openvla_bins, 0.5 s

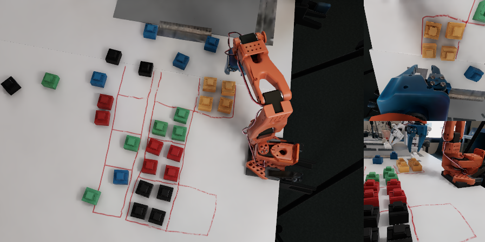R 127 -112 907, 2 30 95, -100 -6 4, 27. Camera 896, 0 -29 -96

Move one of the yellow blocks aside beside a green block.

122 141 134 129 126 123 61
